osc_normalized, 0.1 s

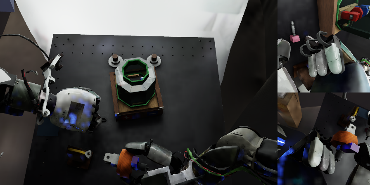R 309 4 86, 68 50 -54, 69 -19 70, 55, tips 39 111 69, 42 30 76, 23 74 2, 36 73 -13, 47 71 -29. L 459 123 26, 4 -2 -100, -14 -99 1, 33, tips 34 -101 77, 32 -41 79, 25 -73 17, 41 -70 5, 56 -67 -8. Camera 165 -14 701, 46 -1 -89, -2 -100 0

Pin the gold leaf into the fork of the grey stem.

[0.000, 0.000, 0.000, 0.000, 0.000, 0.000, 0.78, 0.000, 0.000, 0.000, 0.000, 0.000, 0.000, 0.000, 0.000, 0.000, 0.000, 0.000, 0.000, 0.000, 0.000, 0.000, 0.000, 0.002, -0.017, 0.000, 0.000, 0.000, 0.20, 0.000, 0.000, 0.000, 0.000, 0.000, 0.000, 0.000, 0.000, 0.000, 0.000, 0.000, 0.000, 0.000, 0.000, 0.000]
